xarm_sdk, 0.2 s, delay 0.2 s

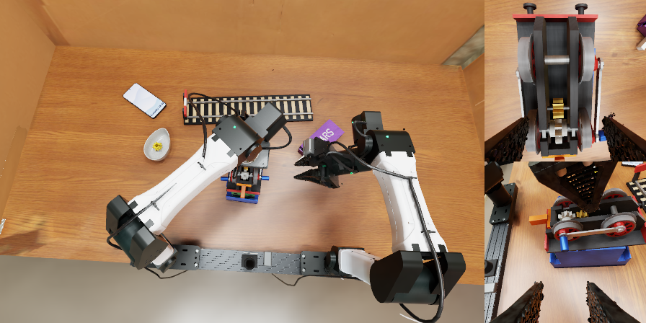R 232 -114 225, -3 80 -60, 98 -8 -16, 31. L 269 19 205, 21 -8 -98, -7 -100 6, 55. Camera 28 31 901, 31 1 -95, 5 -100 1
right.set_servo_cartesian([231.6, -114.2, 225.2, -165.1, -51.4, 73.5])
right.set_gripper_position(281)
left.set_servo_cartesian([269.3, 19.4, 205.0, 176.3, -12.3, -3.3])
left.set_gripper_position(501)

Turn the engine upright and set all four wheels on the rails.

right.set_servo_cartesian([231.6, -114.2, 225.2, -165.2, -51.4, 73.6])
right.set_gripper_position(284)
left.set_servo_cartesian([270.5, 24.2, 180.0, 179.2, -11.2, -3.4])
left.set_gripper_position(512)
